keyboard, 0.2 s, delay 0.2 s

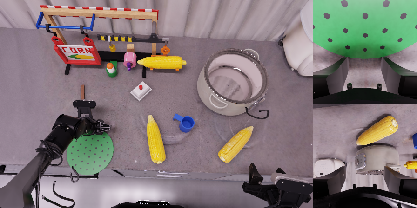R 331 604 57, 12 59 80, -99 -1 16, 72. L -230 757 235, 0 96 30, -100 -1 4, 52. Camera 772, 2 91 40, 100 -2 0

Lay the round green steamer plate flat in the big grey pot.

L> a1 s4
